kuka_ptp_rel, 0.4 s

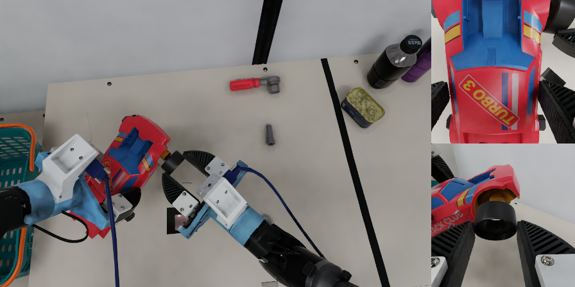R joints 44 88 -31 4 -42 -3, 322 13 171, 73 66 -18, 67 -74 0, 45. L joints -14 78 -63 -26 53 47, 321 136 174, 38 -42 -82, -74 -67 0, 94. Camera 169 -44 723, 33 -3 -94, -11 -99 -1

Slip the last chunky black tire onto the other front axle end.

R: PTP_REL {A1 -0.14, A2 0.20, A3 -0.34, A4 -0.34, A5 0.11, A6 0.10}
R: GRIP(29.8)
L: GRIP(53.2)
